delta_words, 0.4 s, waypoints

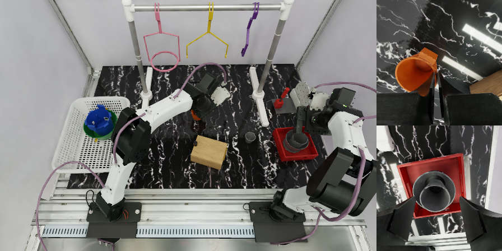R 450 733 406, 5 88 48, 100 0 -9, 74. L 52 765 514, 34 87 36, 51 15 -84, 4. Camera 850, -2 86 51, 100 2 0

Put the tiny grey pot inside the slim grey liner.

R left 85 up 1 away 5 tipnear 4 cw 1 tipright 3 open 1 L left 110 up 63 near 2 tipnear 1 ccw 21 tipright 1 close 4
